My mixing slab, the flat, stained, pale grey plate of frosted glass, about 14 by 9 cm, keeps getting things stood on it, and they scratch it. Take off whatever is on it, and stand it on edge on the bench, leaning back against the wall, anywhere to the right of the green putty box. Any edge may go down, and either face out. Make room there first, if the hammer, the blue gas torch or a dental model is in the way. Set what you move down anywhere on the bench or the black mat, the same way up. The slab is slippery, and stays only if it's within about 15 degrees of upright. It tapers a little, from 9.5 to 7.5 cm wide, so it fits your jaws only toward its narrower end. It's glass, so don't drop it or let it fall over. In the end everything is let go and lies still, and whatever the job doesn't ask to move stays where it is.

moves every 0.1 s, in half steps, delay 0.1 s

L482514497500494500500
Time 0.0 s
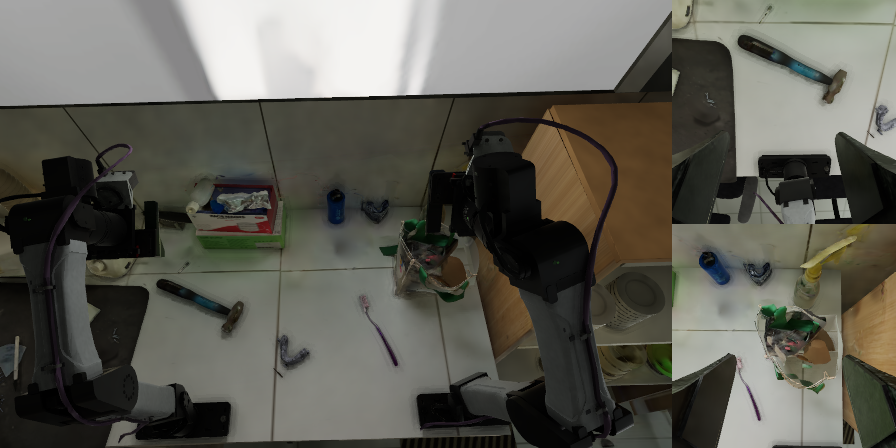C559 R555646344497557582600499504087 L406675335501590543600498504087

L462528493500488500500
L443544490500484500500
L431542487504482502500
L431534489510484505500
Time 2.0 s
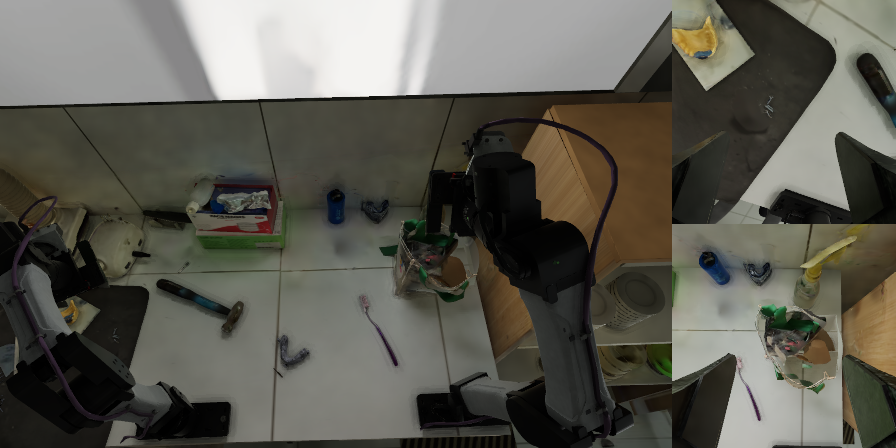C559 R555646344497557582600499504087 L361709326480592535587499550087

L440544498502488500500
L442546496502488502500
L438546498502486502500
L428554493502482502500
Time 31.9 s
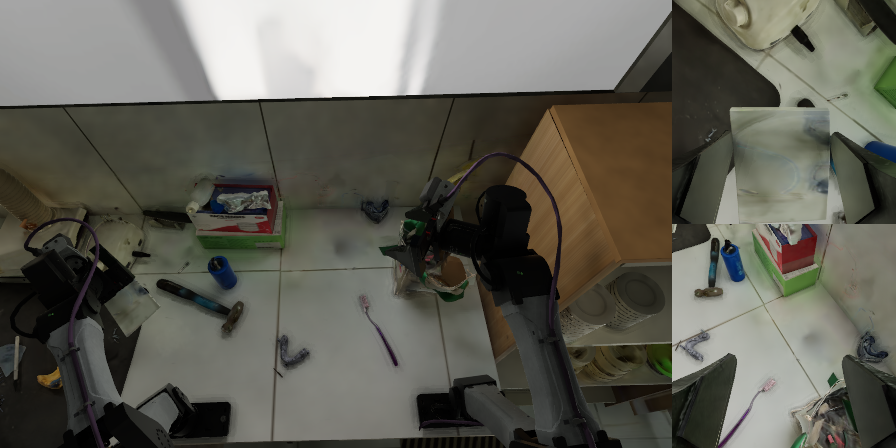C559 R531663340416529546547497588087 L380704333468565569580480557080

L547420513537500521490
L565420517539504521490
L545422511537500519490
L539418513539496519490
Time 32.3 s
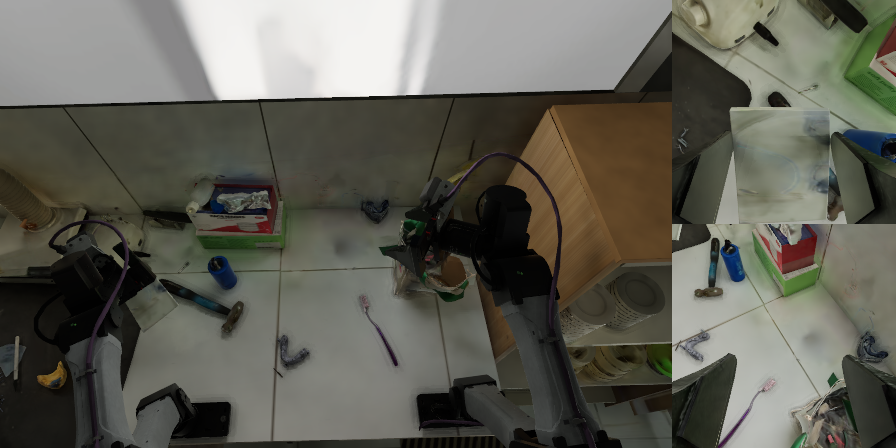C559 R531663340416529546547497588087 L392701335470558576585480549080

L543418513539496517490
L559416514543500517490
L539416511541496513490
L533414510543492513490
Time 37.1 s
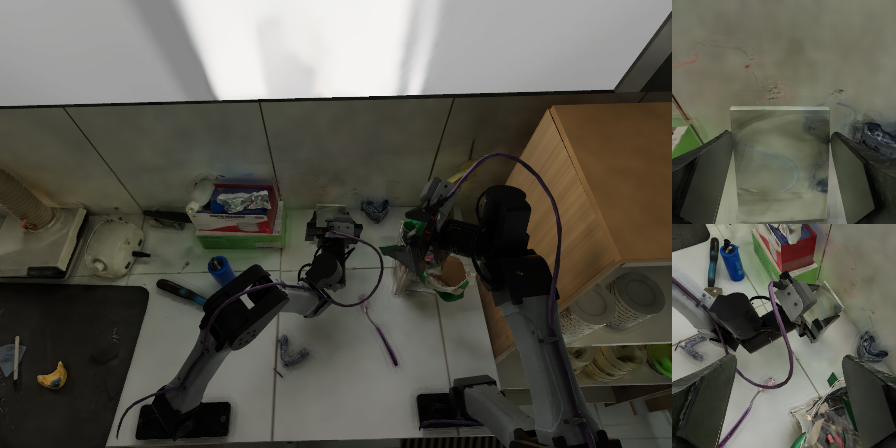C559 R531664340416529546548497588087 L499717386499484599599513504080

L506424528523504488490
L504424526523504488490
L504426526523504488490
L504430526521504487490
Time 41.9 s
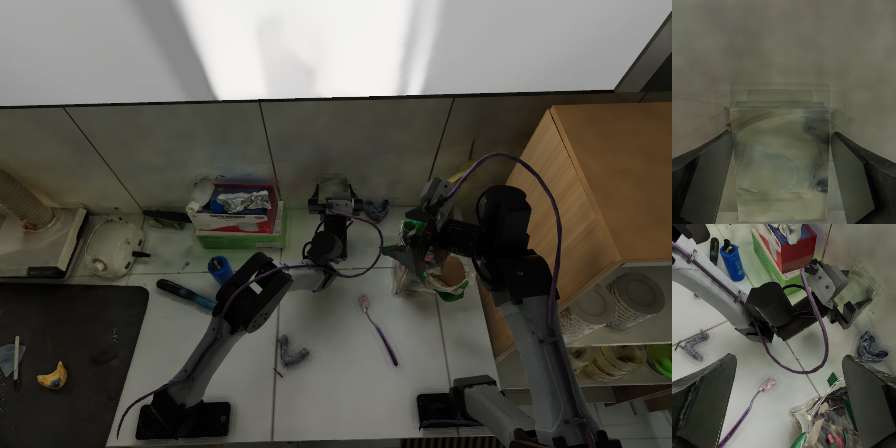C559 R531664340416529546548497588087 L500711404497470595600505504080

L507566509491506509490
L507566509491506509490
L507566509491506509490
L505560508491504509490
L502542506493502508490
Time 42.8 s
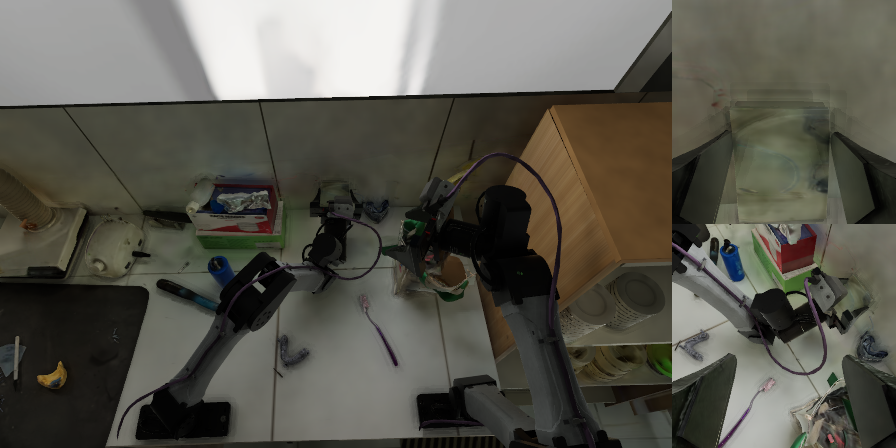C559 R531664340416529546548497588087 L501718405501472596600508501080

L498512500
L498512500
L498512500
L498512500
L498512500
L498512500
L498512500
L498510500
L498510500
L498512500
L500510500
L498510500
L498510500
L500510500498500502514
L500510500498500502508
L498510500498500502508
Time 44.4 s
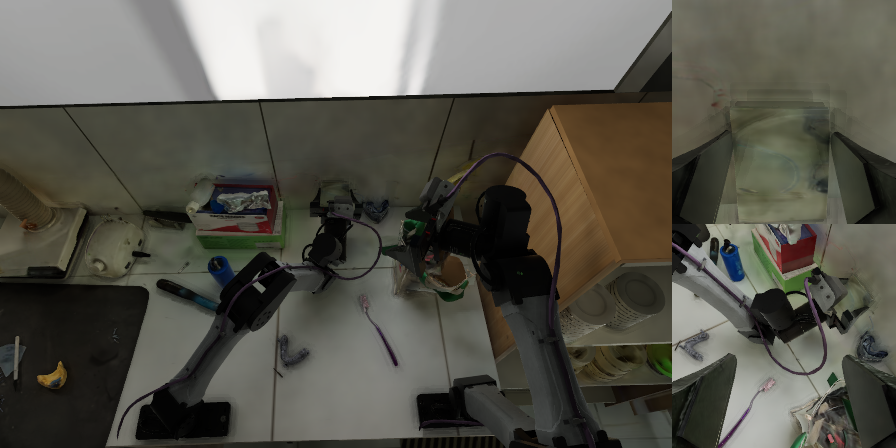C559 R531664340416529546548497588087 L501720405501474597600510501086

hold
L498480498504500494500
L498476498506500494500
L498476498506500494500
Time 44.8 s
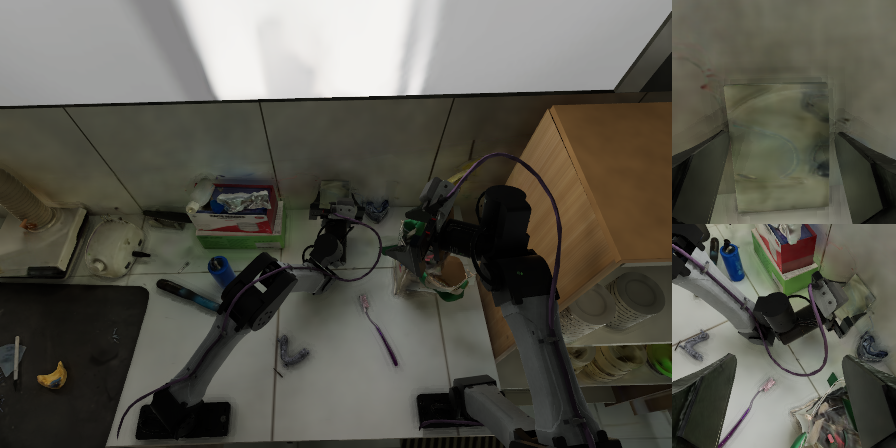C559 R531664340416529546548497588087 L501723405502476597599512501087

L496464498509500493500
L496450496509500491500
L496432496513500489500
L496412496515500487500
L495394492517500483500
L495378486519500481500
L497380464519500483500
L498394446517500485500
L499416452513500487500
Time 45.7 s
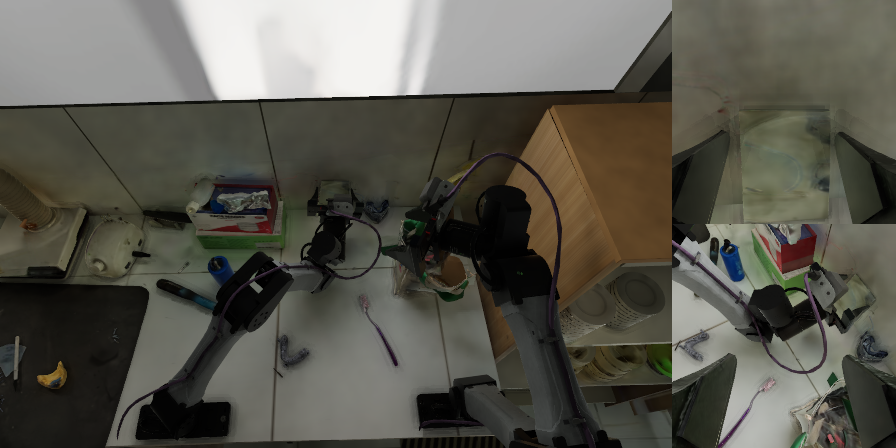C559 R531664340416529546548497588087 L499714403500473596600508502087

L506426448513500489500
L512430449513500491500
L508432446511500491500
L505428452513500491500
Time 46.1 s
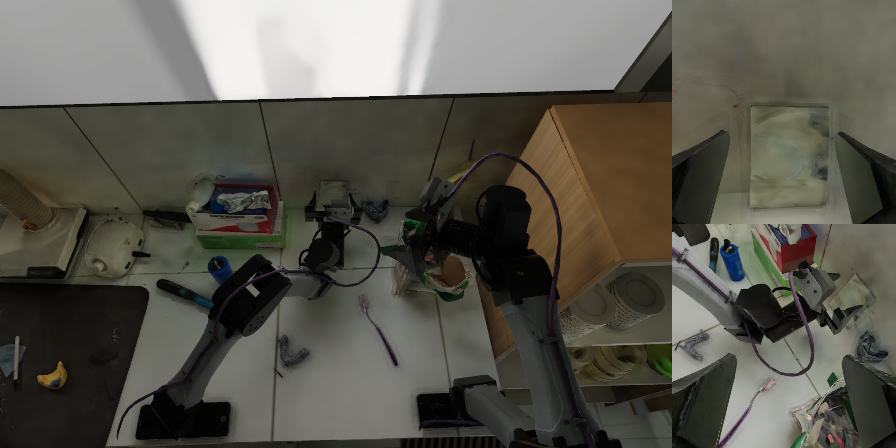C559 R531664340416529546548497588087 L500713397501473596600507501087

L503428462513498491500
L502428468513498491500
L502434468511498493500
L502436466511498493500
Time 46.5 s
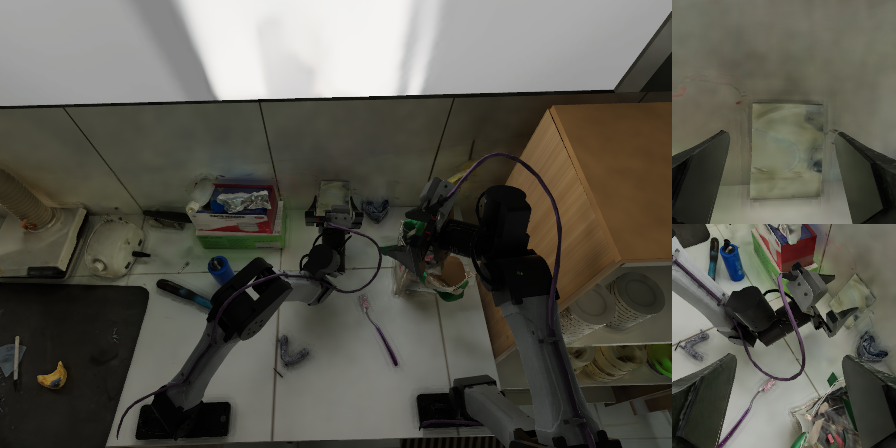C559 R531664340416529546548497588087 L500712394500472596600506502087

L505436464511500493500
L505436464511500493500
L504438470511500493500
L504438476513500493500
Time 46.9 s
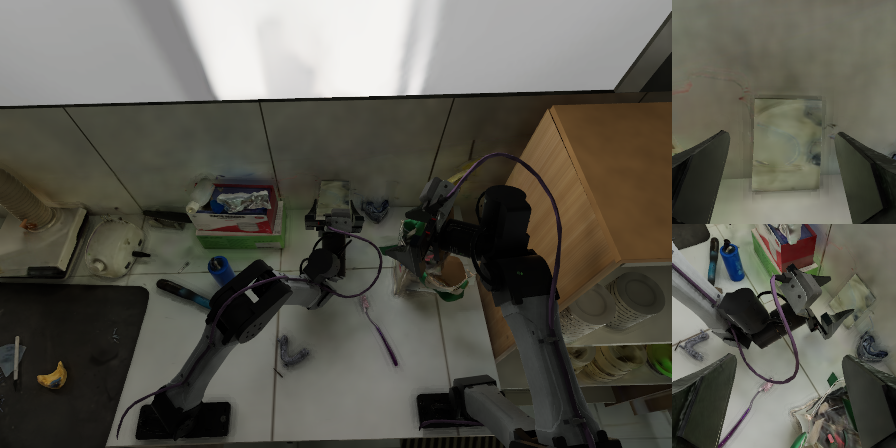C559 R531664340416529546548497588087 L500711391500472596600506502087

L503440480511500493500
L503442482510500495500
L503444482510500495500
L503442482510500495500
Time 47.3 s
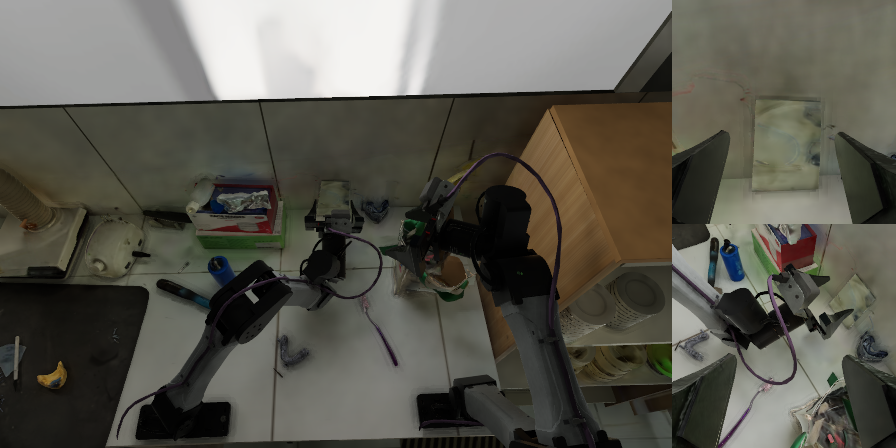C559 R531664340416529546548497588087 L500710390500471596600506502087

L503448486508500495500
L503466490506500496500
L500490498
L500508502
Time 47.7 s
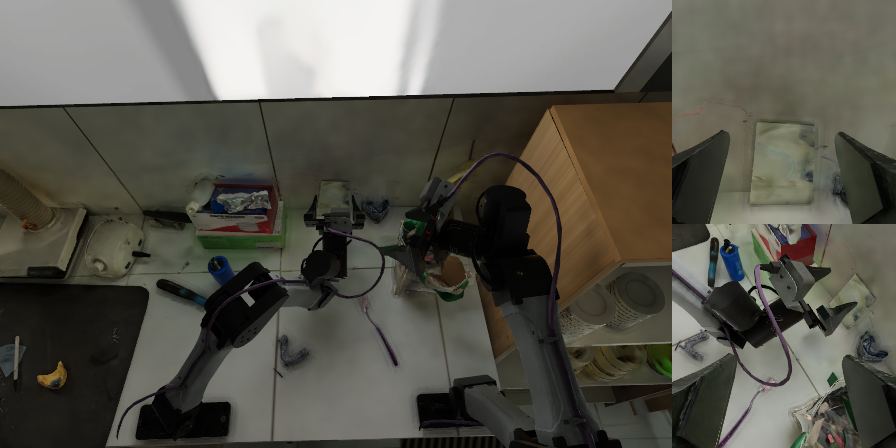C559 R531664340416529546548497588087 L501701388499466594600502502087

L500514502
L500514502
L502514502
L500512502
L502512502
L500512502
L502512502
L502512502
L500510502
L500510502
L502512502
L502510502
L502510502
L502510502
L502510502
L500510502
L502508502
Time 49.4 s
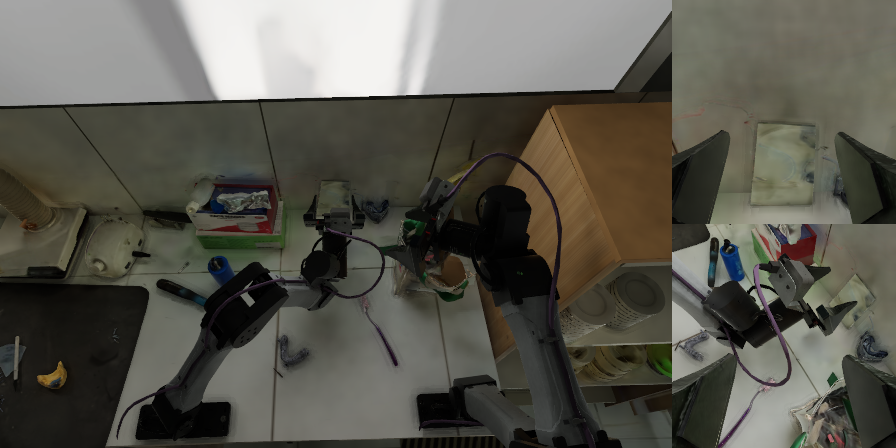C559 R531664340416529546548497588087 L501702388499467594600502502087

L502508502
L502504500
hold
hold
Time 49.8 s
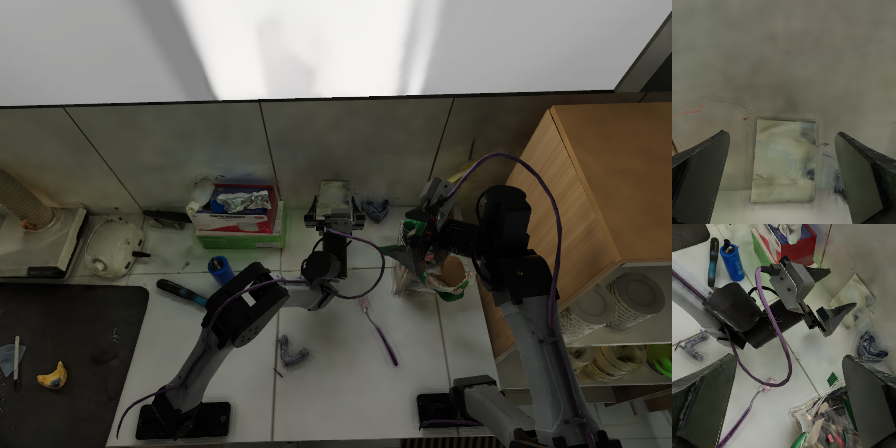C559 R531664340416529546548497588087 L501703388499467594600503502087

hold
hold
hold
hold
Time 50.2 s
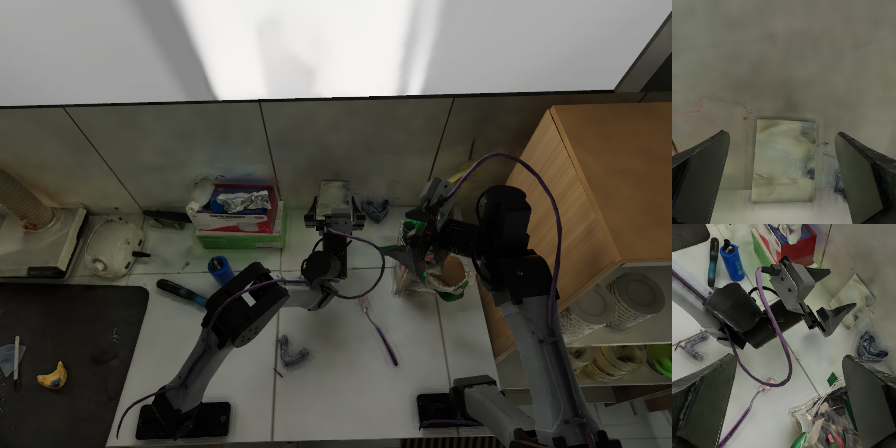C559 R531664340416529546548497588087 L501703388499467595600503502087

hold
hold
hold
hold
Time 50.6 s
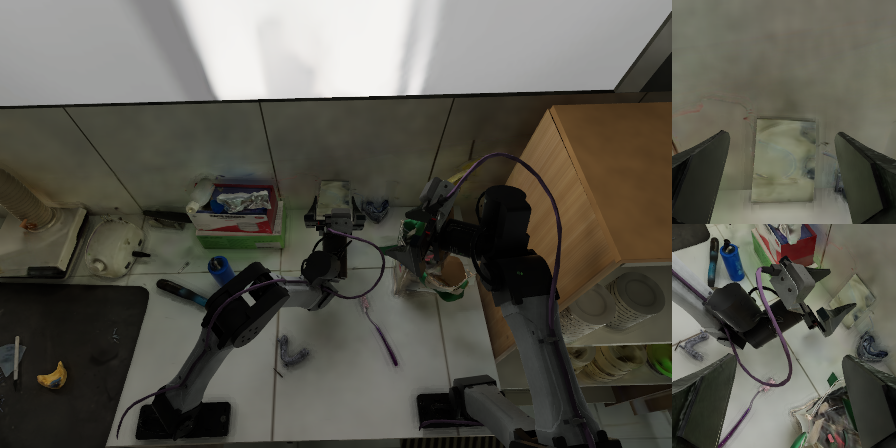C559 R531664340416529546548497588087 L501703388499467595600503502087

done
